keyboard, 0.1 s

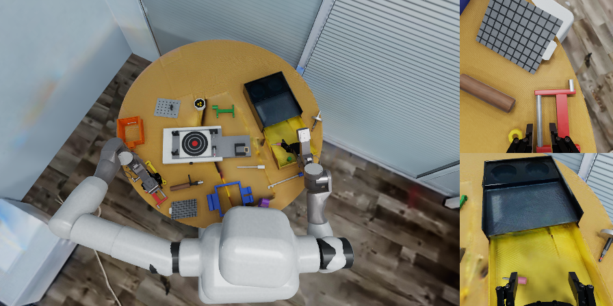R 278 1130 430, -13 61 78, 98 -1 17, 70. L -322 1199 227, 30 87 -38, -76 -2 -65, 21. Camera 1227, 0 95 31, 100 0 0

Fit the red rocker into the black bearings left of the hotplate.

L> d1 f2 s1 x1
